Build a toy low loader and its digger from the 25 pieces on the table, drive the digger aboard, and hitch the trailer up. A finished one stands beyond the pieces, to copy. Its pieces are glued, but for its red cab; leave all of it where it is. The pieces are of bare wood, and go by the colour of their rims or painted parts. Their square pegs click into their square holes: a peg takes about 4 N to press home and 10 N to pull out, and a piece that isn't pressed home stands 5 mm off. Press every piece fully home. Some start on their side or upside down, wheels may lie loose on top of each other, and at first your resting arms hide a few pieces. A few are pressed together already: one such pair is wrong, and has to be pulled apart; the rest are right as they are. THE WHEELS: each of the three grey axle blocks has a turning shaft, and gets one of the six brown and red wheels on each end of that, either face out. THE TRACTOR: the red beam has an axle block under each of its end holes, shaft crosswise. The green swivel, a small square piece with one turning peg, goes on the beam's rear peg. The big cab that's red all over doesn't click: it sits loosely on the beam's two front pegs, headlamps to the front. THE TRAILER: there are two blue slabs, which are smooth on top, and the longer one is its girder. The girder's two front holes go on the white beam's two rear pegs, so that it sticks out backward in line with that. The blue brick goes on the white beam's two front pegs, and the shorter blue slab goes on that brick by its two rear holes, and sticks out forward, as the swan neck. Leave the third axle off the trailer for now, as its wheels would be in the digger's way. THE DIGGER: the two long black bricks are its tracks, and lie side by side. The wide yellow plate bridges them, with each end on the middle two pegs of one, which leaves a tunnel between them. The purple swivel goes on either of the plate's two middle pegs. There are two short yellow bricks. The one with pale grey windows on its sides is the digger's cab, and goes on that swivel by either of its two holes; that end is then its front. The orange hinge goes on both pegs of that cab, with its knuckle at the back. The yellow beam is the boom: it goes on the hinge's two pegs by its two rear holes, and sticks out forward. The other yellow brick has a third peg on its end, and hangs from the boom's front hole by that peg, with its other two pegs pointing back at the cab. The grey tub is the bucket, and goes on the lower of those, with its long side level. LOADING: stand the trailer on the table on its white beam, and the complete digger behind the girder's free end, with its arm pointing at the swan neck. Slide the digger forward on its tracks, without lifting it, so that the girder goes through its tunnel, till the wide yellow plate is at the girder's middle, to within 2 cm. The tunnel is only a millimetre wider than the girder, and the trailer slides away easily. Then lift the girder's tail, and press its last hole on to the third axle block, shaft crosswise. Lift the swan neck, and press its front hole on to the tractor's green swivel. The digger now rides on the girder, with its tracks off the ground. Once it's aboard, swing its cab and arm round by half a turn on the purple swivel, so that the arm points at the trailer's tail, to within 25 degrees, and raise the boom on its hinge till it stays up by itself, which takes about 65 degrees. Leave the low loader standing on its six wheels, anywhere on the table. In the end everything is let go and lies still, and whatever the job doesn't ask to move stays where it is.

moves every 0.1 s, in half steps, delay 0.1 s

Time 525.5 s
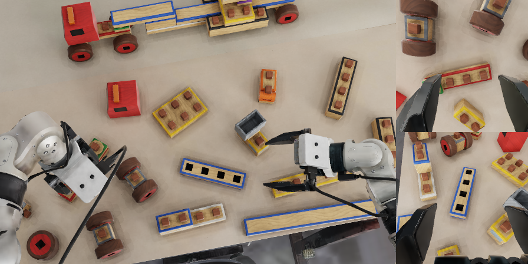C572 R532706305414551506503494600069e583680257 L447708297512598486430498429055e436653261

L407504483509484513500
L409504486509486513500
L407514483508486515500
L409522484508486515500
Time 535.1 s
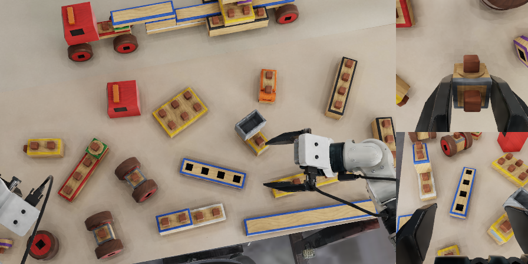C572 R532706305414551506503494600069e583680257 L416723290503600500442502418031e431660254

L481500494497496506490
L481500494499494506490
L496486516504490502490
L512474538508488501490
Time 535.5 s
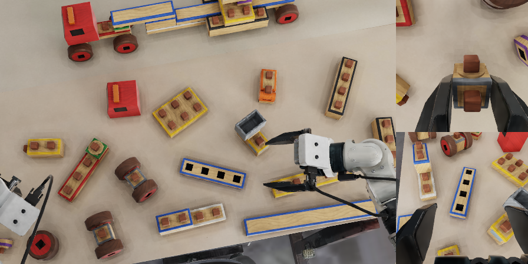C572 R532706305414551506503494600069e583680257 L416722290502600501443502418031e431660255

L524464555512486499490
L514474538508488501490
L516474540510486499490
L521468549512486499490
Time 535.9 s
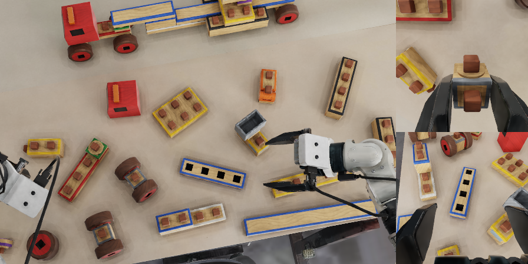C572 R532706305414551506503494600069e583680257 L421717298504600507447508416031e432658256

L527460559514484498490
L515472542510488499490
L517474542510486497490
L527472549510484497490
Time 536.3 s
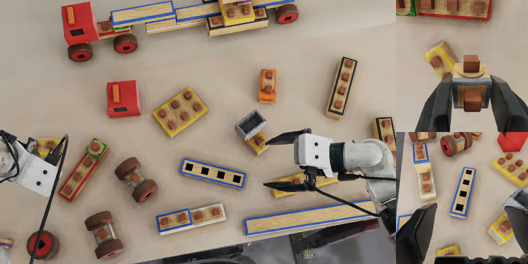C572 R532706305414551506503494600069e583680257 L427712307506599514452515414031e434656259

L537466561513482495490
L521474543510484497490
L524480541510482497490
L535480546511482495490
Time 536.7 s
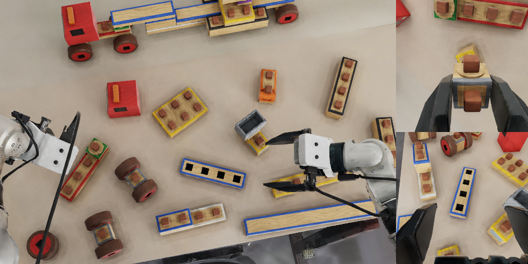C572 R532706305414551506503494600069e583680257 L434708315508598520458521412031e436655262

L548478558511478493490
L530482542509482495490
L532486538507480495490
L544488537507478493490
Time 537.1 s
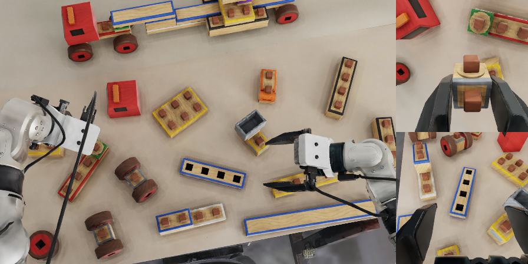C572 R532706305414551506503494600069e583680257 L443707322510597524466526409031e440655266

L561488545507476491490
L535488532507478495490
L537490524502478496490
L550490520499474494490
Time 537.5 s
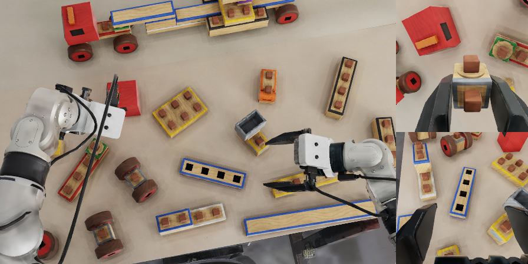C572 R532706305414551506503494600069e583680257 L454707327512596526477528407031e444654270

L568490520497472494490
L540488517498476496490
L538496504496476498490
L545502493492474499490
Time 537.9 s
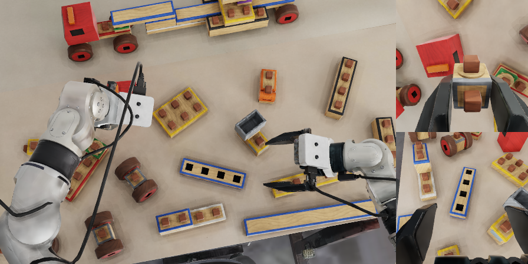C572 R532706305414551506503494600069e583680257 L465707328512596523489525404031e450653274

L564508487488472501490
L537502494492478501490
L523512489492480503490
L524524481491480505490
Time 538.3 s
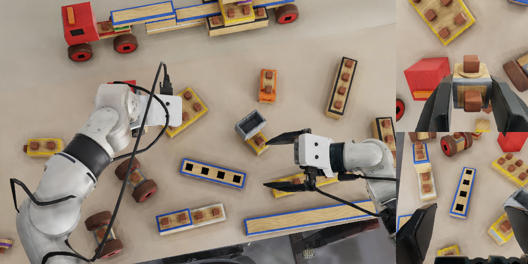C572 R532706305414551506503494600069e583680257 L475710324511598516499516401031e456653277

L540536470487478509490
L520524480491482507490
L514528481491482507490
L515536478491484507490
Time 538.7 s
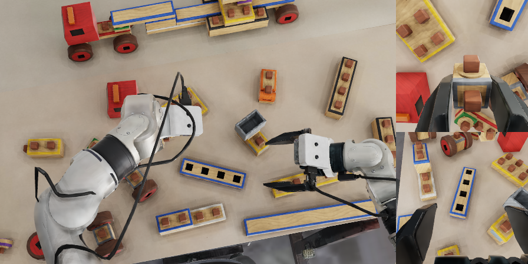C572 R532706305414551506503494600069e583680257 L482717318507599508506507400031e461655279

L521542474489484509490
L512530481493486507490
L507524493495486506490
L500522500499488506490
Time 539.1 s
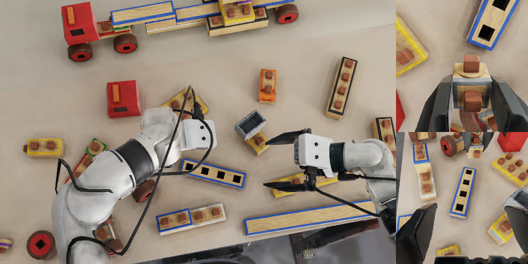C572 R532706305414551506503494600069e583680257 L487725312503600499512499401031e465659280

L500514504502490504490
L493512509504492504490
L492512513504494502490
L492514515504496502490
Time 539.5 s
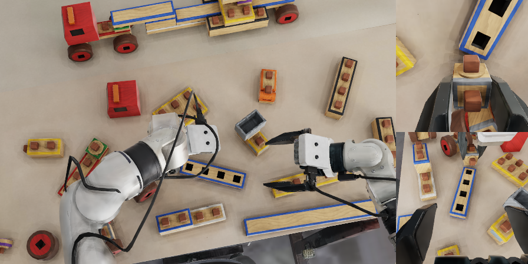C572 R532706305414551506503494600069e583680257 L489729310502600497514496401031e466661281

L490510517506496503490
L490508517506496505490
L488508517506496505490
L486512515506496505490e498516500
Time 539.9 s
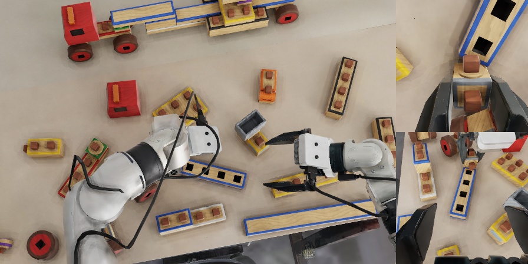C572 R532706305414551506503494600069e583680257 L489730310503600497515497401031e467663281

L487516511506498505490
L487514509504498504490
L485512506501498506490
L485512504
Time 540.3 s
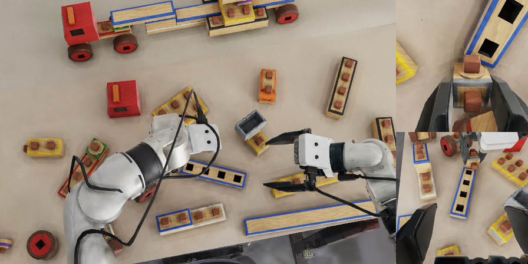C572 R532706305414551506503494600069e583680257 L490730311503600499515498401031e467664281

L485512504
L485512504
L485512504
L485512504
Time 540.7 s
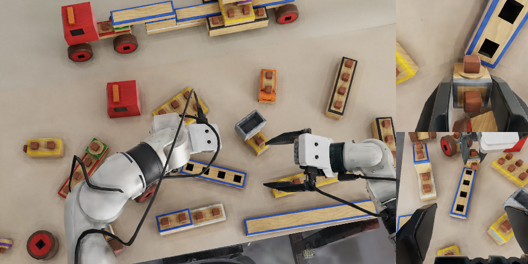C572 R532706305414551506503494600069e583680257 L490730311503600498515498401031e467664281

L485512504
L485512504
L485512504
L485512504
L485512504
L485512504
L494506501502500502490
L500500500500500500490
L500502500500500500518
L498502502500498500518
L498502504500498502515
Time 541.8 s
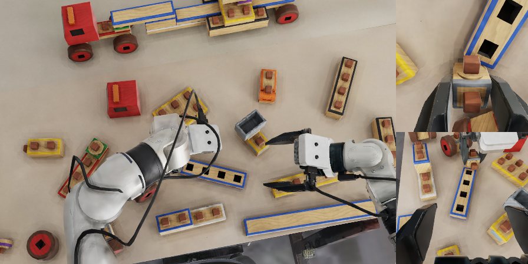C572 R532706305414551506503494600069e583680257 L490731310504600497514496401045e467664281

L495496509
L490496513
L488494515504496502500
L488494515506496503500
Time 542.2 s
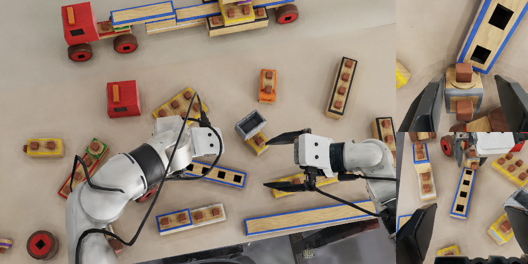C572 R532706305414551506503494600069e583680257 L491731310504600496514496401047e467665281

L488486515506498503500
L488478513506498503500
L490448513
L488424513504496502500
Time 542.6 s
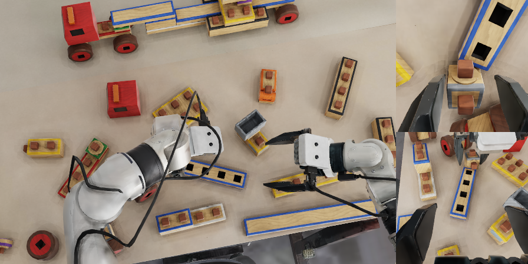C572 R532706305414551506503494600069e583680257 L490728310504600497513497401047e467662281

L491442511
L491474507
L491494507
L493494511
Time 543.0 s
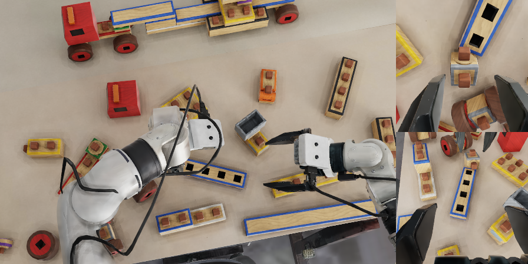C572 R532706305414551506503494600069e583680257 L490721310504600497513497401047e466658281

L492492513504496502500
L490492513504496502500
L490494513504496502500
L490494513506496503500
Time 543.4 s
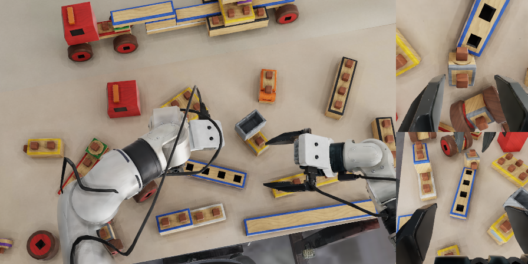C572 R532706305414551506503494600069e583680257 L491721310504600496513496401047e466658281

L490492515506496503500
L490492513506496503500
L490492515504496502500
L490492513504496502500
